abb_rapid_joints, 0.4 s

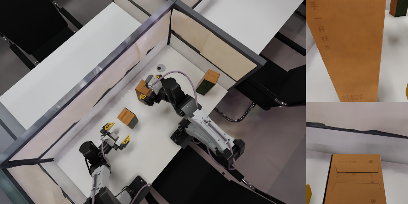R joints -7 43 39 -28 -13 -9, 278 -224 224, 85 13 -52, 17 -99 2, 92. L joints -11 90 27 26 69 39, 256 22 117, 9 -97 -22, -99 -8 -6, 93. Camera 75 -30 1009, 17 -19 -97, -74 -67 0
T_ROB_R: MoveAbsJ [-6.6,42.8,38.5,-27.8,-12.8,-9.3], vmax, fine, tool0;
T_ROB_R: g_MoveTo 92.0;
T_ROB_L: MoveAbsJ [-11.3,90.3,27.1,25.6,69.1,38.9], vmax, fine, tool0;
T_ROB_L: g_MoveTo 93.2;

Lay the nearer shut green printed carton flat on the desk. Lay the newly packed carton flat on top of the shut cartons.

T_ROB_R: MoveAbsJ [-3.7,49.7,24.2,-6.5,-11.0,-6.9], vmax, fine, tool0;
T_ROB_R: g_MoveTo 84.4;
T_ROB_L: MoveAbsJ [-21.6,99.2,28.1,42.5,59.3,24.2], vmax, fine, tool0;
T_ROB_L: g_MoveTo 88.6;
